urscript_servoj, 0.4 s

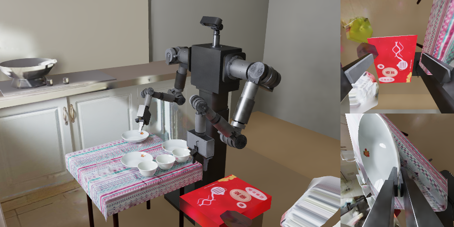R joints 89 -74 -82 -110 44 76 49, 391 -278 30, 53 44 -72, -55 -47 -69, 2. L joints -116 -87 105 -110 -13 135 -22, 451 429 118, -1 0 -100, 1 -100 0, 80. Camera 1328 1484 878, -52 -78 -34, -83 56 0
servoj([1.5562, -1.2989, -1.4312, -1.9124, 0.7750, 1.3336, 0.8611]) # right
rq_move(248) # right
servoj([-2.0295, -1.5109, 1.8242, -1.9211, -0.2302, 2.3556, -0.3777]) # left
rq_move(0) # left

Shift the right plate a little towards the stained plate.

servoj([1.5753, -1.3059, -1.4299, -1.9499, 0.7599, 1.3838, 0.9002]) # right
rq_move(255) # right
